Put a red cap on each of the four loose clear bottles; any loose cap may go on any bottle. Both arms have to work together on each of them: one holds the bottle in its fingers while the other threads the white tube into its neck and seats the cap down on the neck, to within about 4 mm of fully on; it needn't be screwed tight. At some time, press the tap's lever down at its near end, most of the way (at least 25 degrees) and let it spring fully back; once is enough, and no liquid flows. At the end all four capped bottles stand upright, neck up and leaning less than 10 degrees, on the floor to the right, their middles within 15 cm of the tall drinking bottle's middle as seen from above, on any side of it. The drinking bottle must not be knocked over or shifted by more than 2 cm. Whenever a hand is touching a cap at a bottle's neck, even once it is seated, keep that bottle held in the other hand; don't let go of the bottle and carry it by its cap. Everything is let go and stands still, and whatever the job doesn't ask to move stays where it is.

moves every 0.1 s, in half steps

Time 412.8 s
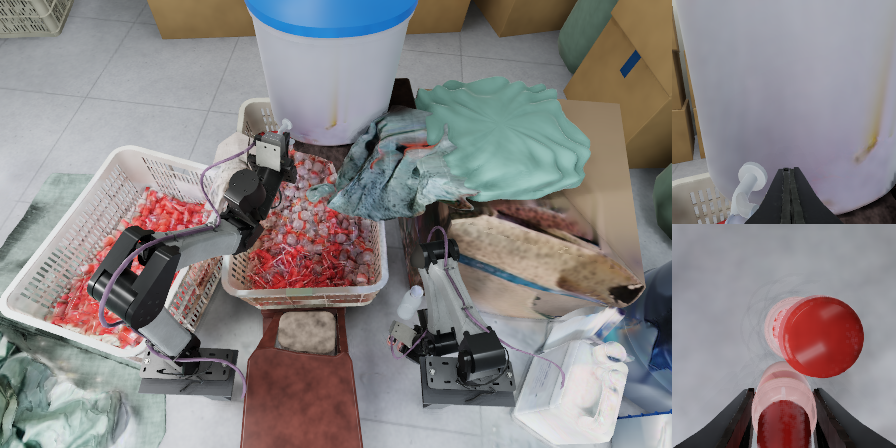C559 R561821324468593518547499588029 L477664404532482593595499468000

R502512498 L505500518
R502508494 L503502512
R502502494 L501502508
R502502496 L500502506
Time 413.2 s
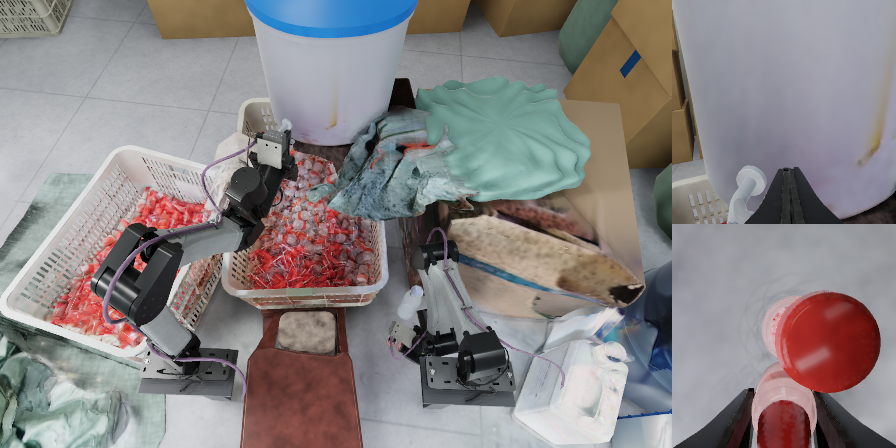C559 R561822324468593518547499588029 L477664406532483593595499468000

L500502506
L500502506
L500500504
hold
hold
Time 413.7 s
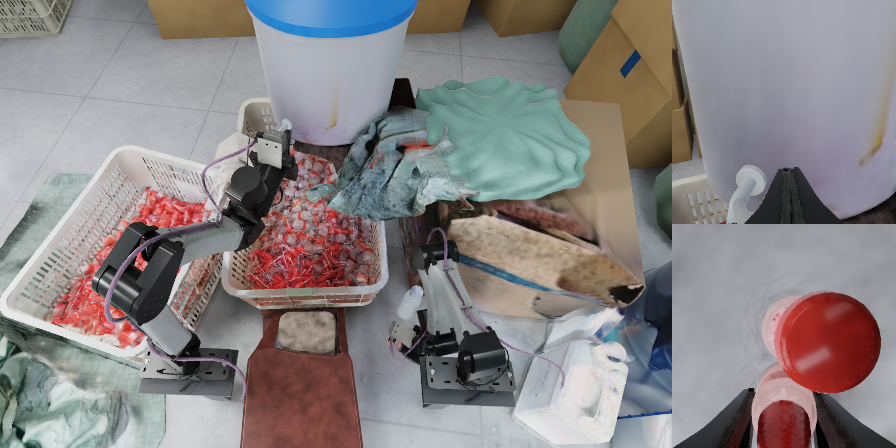C559 R561822324468593518547499588029 L478664406532483593595499467000

hold
R500500496498500500519 L500504500
R500500496498500500519 L500510500
R500500496498500500518 L500516500
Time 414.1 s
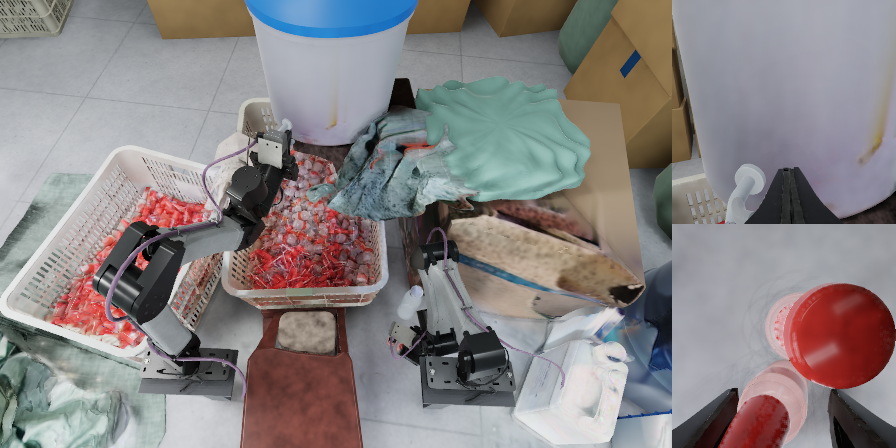C559 R561822323468593517547500588047 L478665407532483593594499467000

L498518498
R498490506 L498520496
R498484506 L496522496
R498464506 L496528494
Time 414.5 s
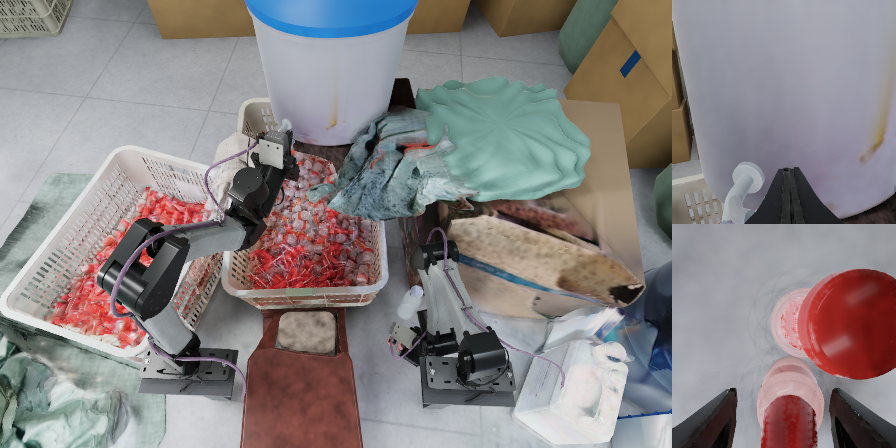C559 R562822322468593515547501588048 L478666407532482593594499467000

R498446506 L496532494
R497422514 L495536492
R496410520506500504500 L496542494
R496428520508500503500 L496542494494500504500
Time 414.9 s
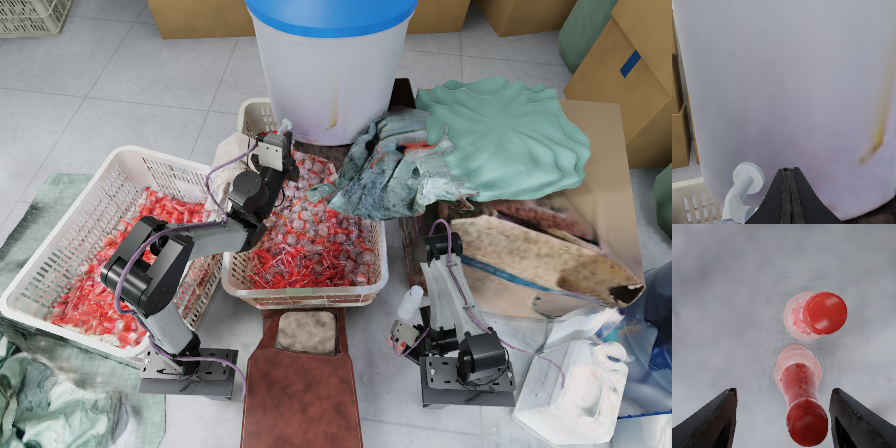C559 R562812321468594514547503588048 L478666407532479592594498467000

R495428518508498503500 L498544496492500505500
R495432514506498502500 L498548496492500507500
R495428512506498502500 L498550496490500507500
R495436512506498502500 L498552496490500507500
